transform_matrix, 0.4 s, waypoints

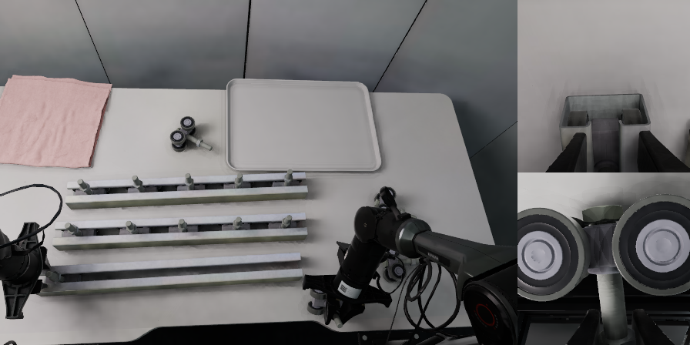R 82 -192 67, -58 19 -79, -21 -97 -8, 18. L 172 368 54, 0 0 -100, 100 3 0, 30. Camera 28 22 843, 42 -9 -90, -3 -100 9
right matrix: 0.788 -0.213 -0.578 0.082 -0.123 -0.974 0.192 -0.192 -0.604 -0.081 -0.793 0.067; gripper: 0.018
left matrix: -0.026 1.000 -0.005 0.172 1.000 0.026 -0.001 0.368 -0.001 -0.005 -1.000 0.054; gripper: 0.030

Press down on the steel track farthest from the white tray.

right matrix: 0.854 -0.221 -0.471 0.094 -0.177 -0.975 0.137 -0.189 -0.489 -0.034 -0.872 0.068; gripper: 0.040
left matrix: -0.030 0.999 -0.024 0.169 0.999 0.029 -0.014 0.367 -0.013 -0.024 -1.000 0.047
